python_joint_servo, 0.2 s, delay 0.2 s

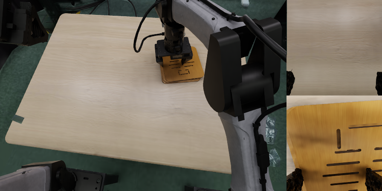R joints 24 141 123 -72 3 14, 434 -41 24, 1 -6 -100, 18 -98 6, 72. L joints 12 77 98 -85 6 11, 270 272 306, 45 -1 -89, -1 -100 0, 94. Camera 55 -12 547, 41 10 -91, 13 -99 -5
right.servo_j([0.421, 2.461, 2.141, -1.262, 0.054, 0.238])
right.gripper.move(0.072)
left.servo_j([0.204, 1.342, 1.711, -1.482, 0.102, 0.190])
left.gripper.move(0.094)

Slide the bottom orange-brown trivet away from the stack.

right.servo_j([0.298, 2.434, 2.083, -1.219, 0.059, 0.231])
